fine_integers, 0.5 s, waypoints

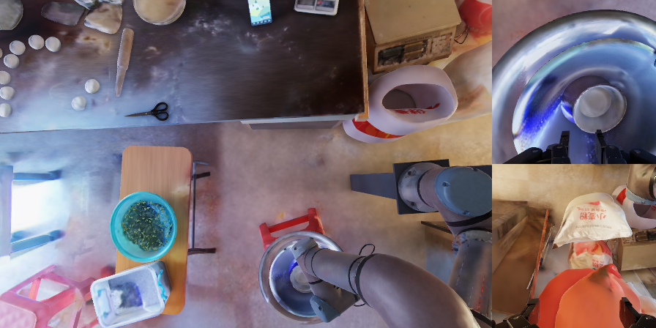R 257 -436 689, 47 1 -88, 0 100 1, 87. L -299 528 -39, -17 35 -92, -98 -1 18, 30. Camera 72 640 1092, 5 11 -99, -8 -99 -11
25659,-43551,68861,0,26523,181,8736,-29858,52754,-3930,-20729,21214,5701,3035

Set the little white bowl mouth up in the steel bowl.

done
